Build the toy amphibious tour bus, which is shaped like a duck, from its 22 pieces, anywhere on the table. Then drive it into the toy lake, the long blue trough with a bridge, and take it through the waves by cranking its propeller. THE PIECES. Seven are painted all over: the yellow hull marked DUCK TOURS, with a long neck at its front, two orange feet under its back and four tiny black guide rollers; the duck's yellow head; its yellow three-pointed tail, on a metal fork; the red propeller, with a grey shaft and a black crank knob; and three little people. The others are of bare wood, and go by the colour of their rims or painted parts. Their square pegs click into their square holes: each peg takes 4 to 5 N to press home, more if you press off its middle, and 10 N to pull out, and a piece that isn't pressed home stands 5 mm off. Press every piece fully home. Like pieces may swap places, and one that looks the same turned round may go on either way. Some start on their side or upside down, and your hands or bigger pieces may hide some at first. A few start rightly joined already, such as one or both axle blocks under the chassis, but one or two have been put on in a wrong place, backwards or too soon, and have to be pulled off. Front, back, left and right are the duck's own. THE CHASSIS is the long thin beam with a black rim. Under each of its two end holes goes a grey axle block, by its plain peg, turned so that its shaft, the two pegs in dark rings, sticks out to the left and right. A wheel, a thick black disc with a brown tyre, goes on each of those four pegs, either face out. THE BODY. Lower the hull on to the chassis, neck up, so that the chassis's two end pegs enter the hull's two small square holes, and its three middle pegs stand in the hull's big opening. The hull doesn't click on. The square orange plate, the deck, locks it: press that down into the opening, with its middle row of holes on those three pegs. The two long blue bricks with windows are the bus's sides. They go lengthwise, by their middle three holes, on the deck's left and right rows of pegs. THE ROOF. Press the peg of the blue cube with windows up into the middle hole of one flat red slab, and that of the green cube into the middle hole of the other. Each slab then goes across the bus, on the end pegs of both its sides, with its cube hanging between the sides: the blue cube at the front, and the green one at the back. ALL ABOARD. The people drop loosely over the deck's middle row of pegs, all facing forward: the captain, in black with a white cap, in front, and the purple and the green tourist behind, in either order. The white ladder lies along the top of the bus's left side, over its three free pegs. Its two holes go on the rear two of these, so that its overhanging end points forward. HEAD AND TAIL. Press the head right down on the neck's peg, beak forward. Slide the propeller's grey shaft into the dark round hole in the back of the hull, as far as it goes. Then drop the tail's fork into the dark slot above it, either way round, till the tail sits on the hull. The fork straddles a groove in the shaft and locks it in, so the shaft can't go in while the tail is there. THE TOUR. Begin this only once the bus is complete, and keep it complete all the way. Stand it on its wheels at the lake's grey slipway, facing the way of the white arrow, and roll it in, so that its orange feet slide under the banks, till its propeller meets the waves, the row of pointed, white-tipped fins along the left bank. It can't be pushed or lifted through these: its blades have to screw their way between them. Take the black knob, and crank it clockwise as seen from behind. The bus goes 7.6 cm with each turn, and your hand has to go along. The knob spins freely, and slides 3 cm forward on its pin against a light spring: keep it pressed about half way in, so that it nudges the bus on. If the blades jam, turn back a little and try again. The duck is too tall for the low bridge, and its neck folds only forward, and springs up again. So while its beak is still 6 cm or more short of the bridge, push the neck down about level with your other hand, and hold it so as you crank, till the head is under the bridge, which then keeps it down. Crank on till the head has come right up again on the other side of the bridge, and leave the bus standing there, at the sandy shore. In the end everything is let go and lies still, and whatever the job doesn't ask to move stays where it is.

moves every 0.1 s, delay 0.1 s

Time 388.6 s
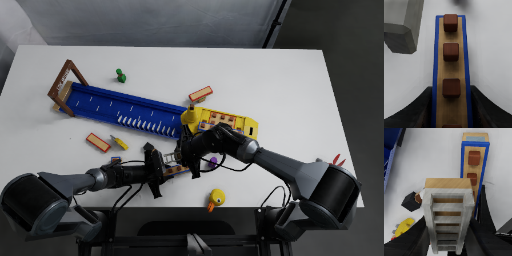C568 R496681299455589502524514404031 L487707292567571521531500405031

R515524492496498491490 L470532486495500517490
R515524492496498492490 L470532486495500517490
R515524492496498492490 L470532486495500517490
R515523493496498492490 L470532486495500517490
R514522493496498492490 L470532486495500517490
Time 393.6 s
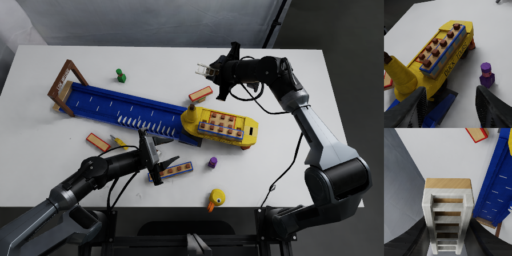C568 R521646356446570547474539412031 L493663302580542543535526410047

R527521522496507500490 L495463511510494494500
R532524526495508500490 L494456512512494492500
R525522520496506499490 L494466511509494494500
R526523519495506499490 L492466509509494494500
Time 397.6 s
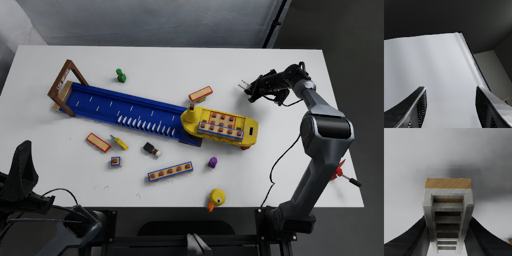C568 R564699374461586533439503421031 L442566274541438566591531472047

R503514493496500500490 L462496506493490489500
R503513493496500499490 L466497506494491490500
R503513493497500499490 L474508519488490493500
R503513493497500500490 L483518531482491496500
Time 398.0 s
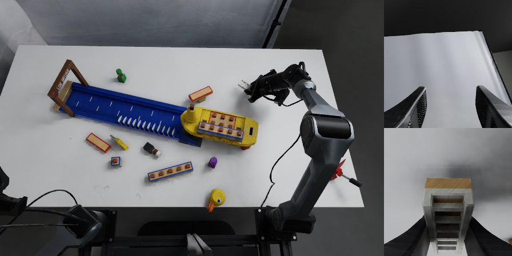C568 R564699374460586533439502421031 L432565274529437572596520479047

R504513493497500499490 L494527538480492500500
R504513493497500499490 L504532542479494503500
R503513493497500499490 L510532540480495505500
R504513493496500499490 L516534539481496507500
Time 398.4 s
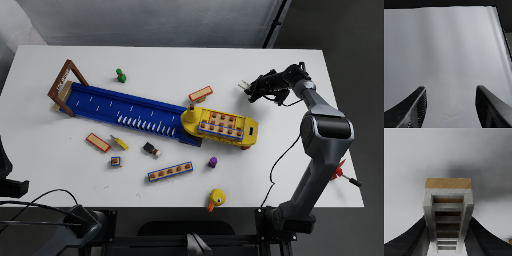C568 R564699374460586533439503421031 L429571283523449583597515483047

R504513493496501499490 L519537539481496508500
R504513493497501500490 L520539538481497508500
R504513493497500499490 L519540537482497509500
R504513493497500499490 L519542535482496510500
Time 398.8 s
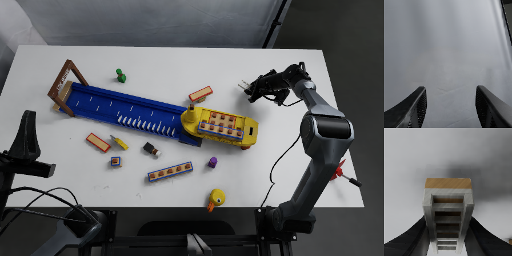C568 R564699374460586533438502421031 L435580293525466591596519481047

R503513493497500499490 L519543534482497510500
R504513493497500499490 L514532525487497508500
R504513493497500499490 L514533524487498507500
R504513493497500499490 L515536524487498508500
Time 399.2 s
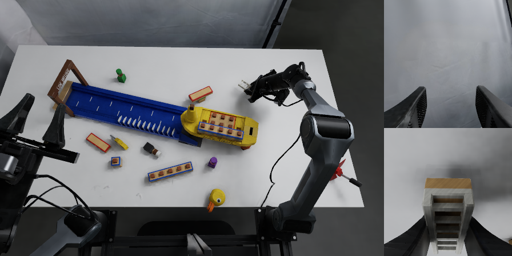C568 R564699374460586533438502421031 L439589301525481595595524480047

R504513494497500499490 L517541527485497510500
R504513493497500499490 L512534522487497508500
R503511494 L510532519489497507500
R503511495 L508529517490497507500
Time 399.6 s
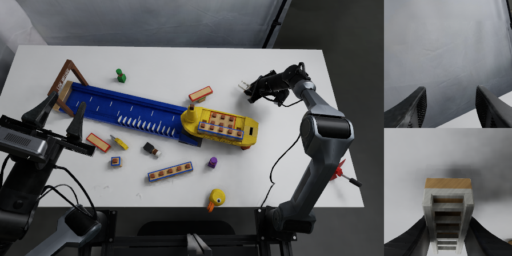C568 R564700374460586533438502421031 L444598307527494596593529476047

R503510496 L509528516491497507500
R503509496 L508526515491498507500
R503509496 L506523513492498505500
R503509496 L504518510494498504500
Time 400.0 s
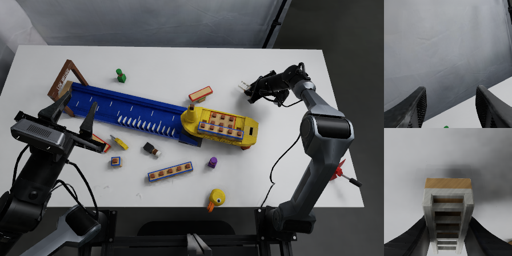C568 R564700374461586533438502421031 L447606311526503597591532475047

R503509496 L504516508495499503500
R503509496 L504514508496499503500
R503509496 L504514508496499504500
R503506497 L505515508495499504500
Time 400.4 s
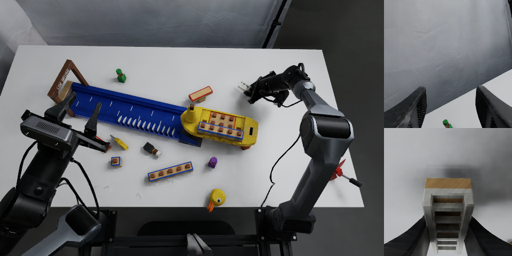C568 R564701373461586532438501421031 L448609312525507596590534474047

R502503498 L504515508495499503500
R502502499 L503514507495498503500
R501502499 L502512506496498502500
L500510505497498502500
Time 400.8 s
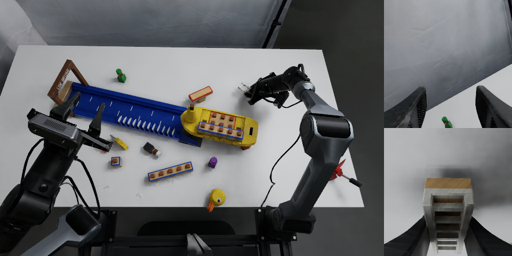C568 R564702373461586531438500421031 L449611313526510596590535473047

L499509505497498502500
L499508505497498502500
L499508505497498502500
L500508505497498502500
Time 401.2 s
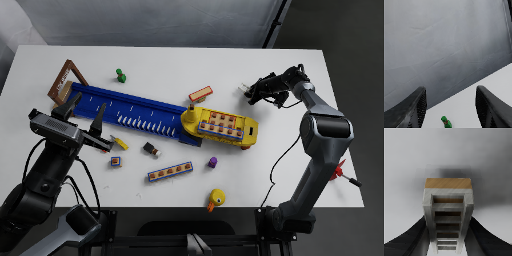C568 R564702373461587531438501421031 L450611313526510596590535473047

L500507505497498501500
L499507505497498501500
L499507505498498501500
L499507504498498502500
L500507504498498501500
L499506504498498501500
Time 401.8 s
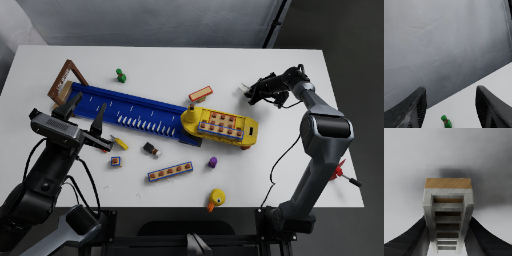C568 R564702373461587531438501421031 L450611313525510596590535473047

L499507504497498502500
L499507504497498502500
L498507504497498502500
L499507504497498502500
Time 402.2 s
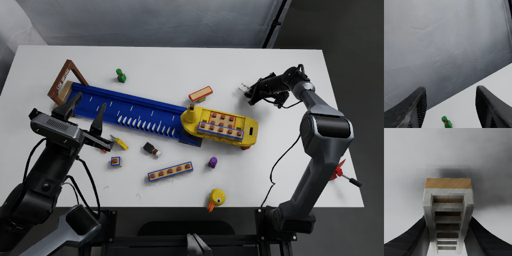C568 R564702373461587531438501421031 L450611313525510596590535473047

L499507504497498501500
L498506505497498501500
L498506505497498501500
L499506504498498501500
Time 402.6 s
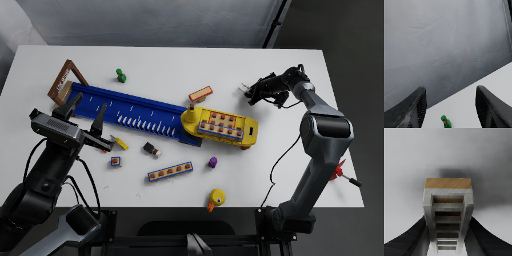C568 R564702373461587531438501421031 L449612313525511596590535473047

L500504504
L501504504
L500505504
L500505504
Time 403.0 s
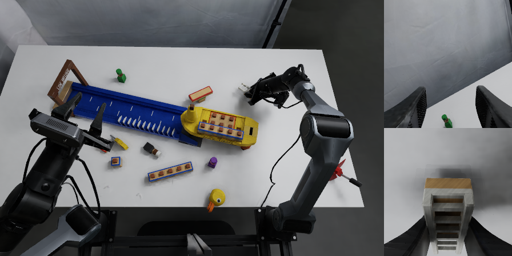C568 R564702373461587531438501421031 L449612314525511596590535473047

L500506504
L500506504498499502500
R500501500 L500506504
R500503500 L501505504
R500506500499500501490 L501505504
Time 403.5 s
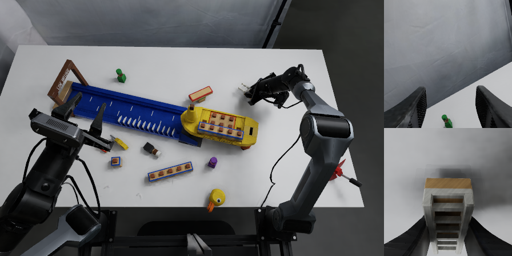C568 R564702373461587531438501421031 L449612314525511596590535473047

R500508500 L501505503
R500506500 L500505504
R499504501 L500505504
R499504502500499501490 L500505504
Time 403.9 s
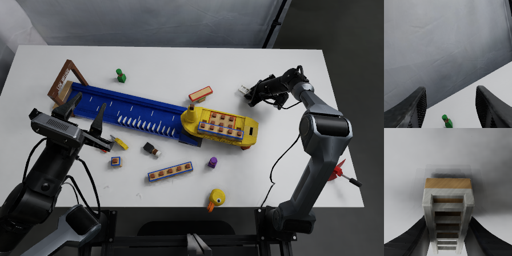C568 R565705372461587530439500421031 L449612314525511596589536473047

R499505501 L500505504
R499504501 L500505504
R498500502 L500505504
R498500502 L500505504
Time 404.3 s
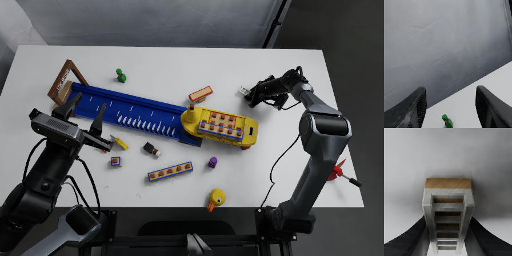C568 R565706372461587529440500420031 L449612314525511596589536473047

R498500502 L500505504
R498500502 L501505503
R498500502500501501524 L501505503
R499500502500500501523 L500505504
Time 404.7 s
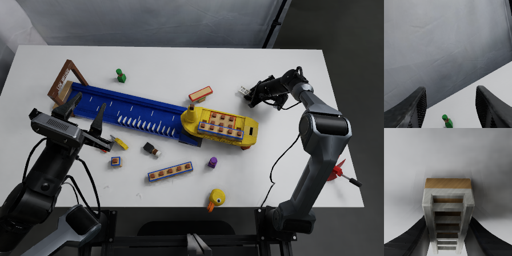C568 R565706372460587529440500420032 L449612314525511596589536473047

R499500501500500501519 L499505504
R499497501 L499505504498498501500
R499496501 L500505504
R500496501 L500505504
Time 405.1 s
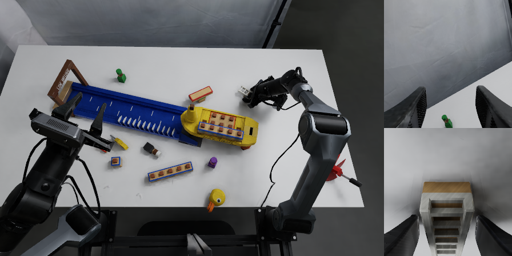C568 R565707372460587529440499420053 L449612314525511596589535473047

R500496501 L500506504
R500496501 L499506504498498501500
R500496501 L499507504497498502500
R500496501 L499507504497498502500
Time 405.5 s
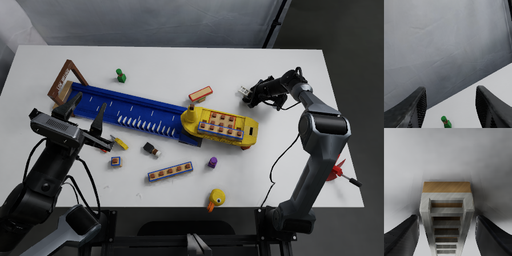C568 R565707372460587529440499420053 L450611313525510596590535473047

R500496501 L499507504498498502500
R500496501 L499507504498498502500
R500496501 L499507504497498502500
R500497501 L499507504497498502500
R500497501 L499507504497498502500
R500497501 L499507504497498502500
R500497501 L499507504497498501500
R500497500 L499507504497498501500
R500498500 L499507504497498501500
L499507504497498501500
R500498500 L499507504497498502500
R500498500 L499506503
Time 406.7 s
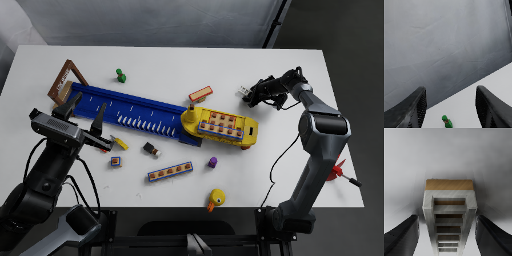C568 R565707373460587529440499420053 L449612314525511596590535473047

R500498500 L499504502
L500502502
L500501501
L500501501
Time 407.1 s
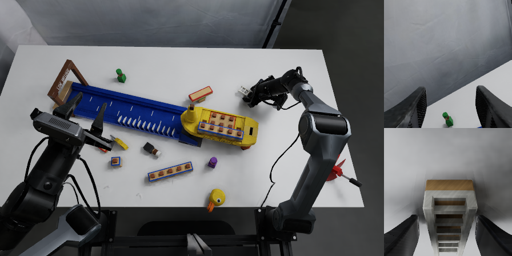C568 R565707373460587529440499420053 L449613314524512596589536473047

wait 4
R502493498
R504488496
R507481492
R510477487
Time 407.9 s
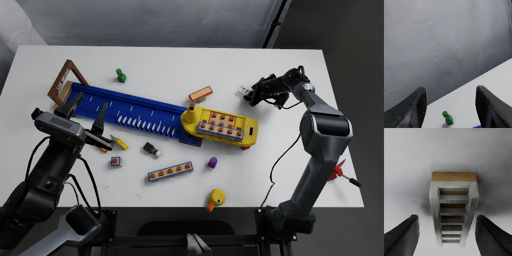C568 R566704373460586531439501421053 L449613314523513596589536473047

R506475484499496498500
R500476483500493497500
R490479483503487495500
R483481483505483494500
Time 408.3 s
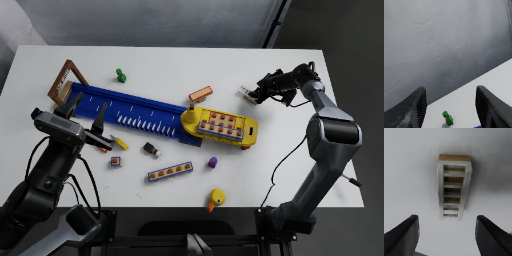C568 R568694371460586533442504419053 L449613314523513596589536473047

R476482483507479493500
R472483483508478492500
R472484482508477492500
R473484482509477491500
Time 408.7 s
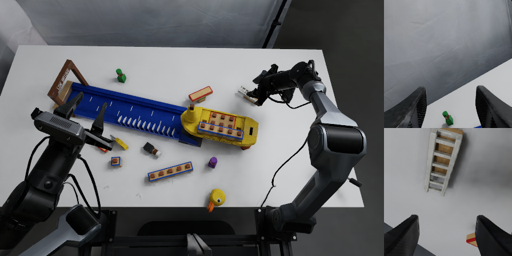C568 R562686367459585533460516410053 L449613314523513596589536473047

R475485482509477491500
R475485481509477491500
R476486481509477491500
R476487480510477491500
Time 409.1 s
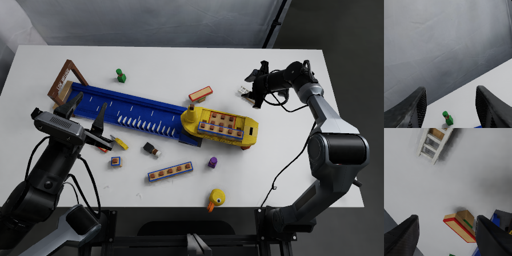C568 R554679362457584534484530406053 L449613314523513596589536473047

R476488479510477491500
R477489479509478491500
R478490479509478491500
R479490480510478491500
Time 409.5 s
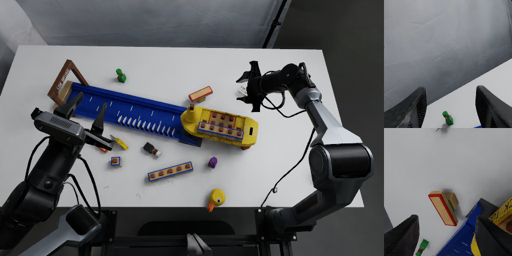C568 R547673357456583534509541409053 L449613314523513596589536473047

R479492479510477491500
R479492479510477491500
R480493479510477491500
R481494479510478491500
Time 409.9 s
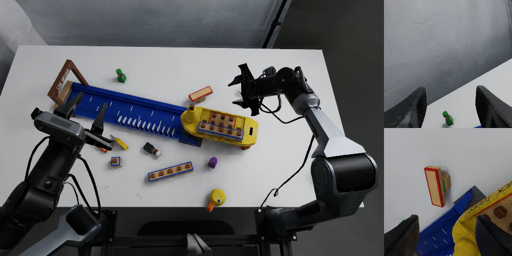C568 R541668351454582533533550420053 L449613314523513596589536473047

R481496479510477491500
R481497479510477491500
R482497479511477491500
R483498479511478491500
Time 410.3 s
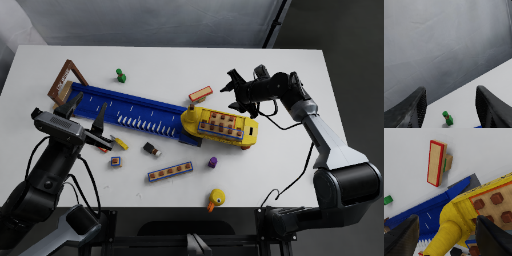C568 R535665345452582532555556438053 L449613314523513596589536473047

R483499480511478491500
R483500482511478492500
R484500483511478492500
R484501483511478492500
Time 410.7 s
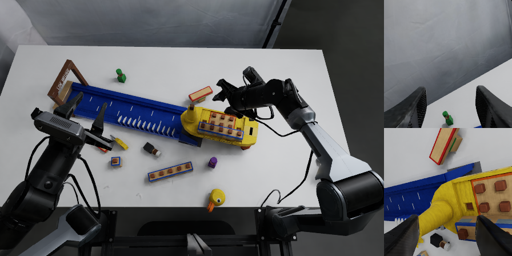C568 R529664339451582529571557460053 L449613314523513596589536473047

R484502483511478492500
R484503483512477491500
R485504484512477491500
R485505484511477492500
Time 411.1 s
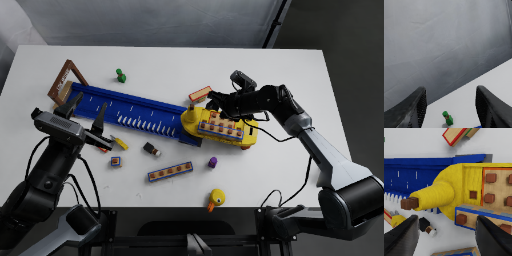C568 R524663333449582526582555485053 L449613314523513596589536473047

R485506485511478492500
R485507484511478492500
R485508484511477492500
R485508485511477492500
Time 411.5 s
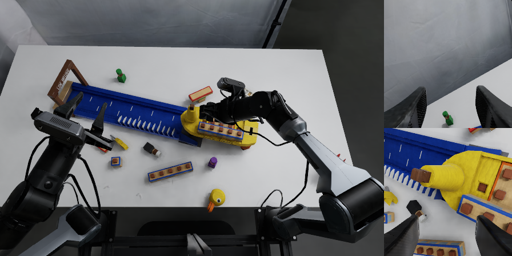C568 R519664328449583522586550512053 L449613314523513596589536473047

R485509485511477492500
R485511485510477492500
R486512486510477493500
R486514486510477493500
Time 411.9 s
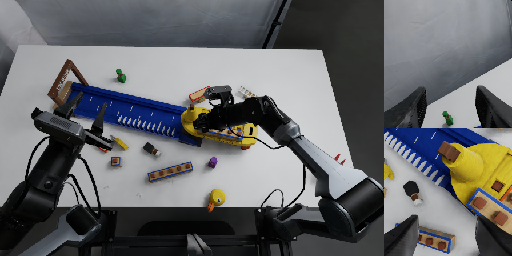C568 R514665323449584518582541539053 L449613314523513596589536473047

R486516486509477492500
R485518486509477492500
R485520486508477492500
R486521486508476492500
